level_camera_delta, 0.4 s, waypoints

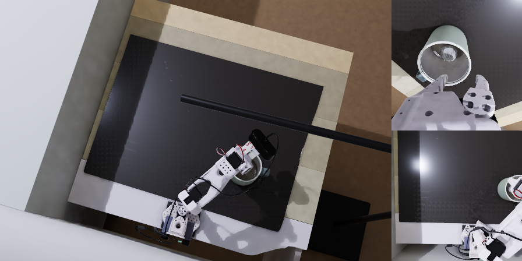R 122 1442 236, 18 97 14, -63 0 78, 39. Camera 1582, 0 98 21, 100 0 0

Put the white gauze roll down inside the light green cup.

R436492542506459494501
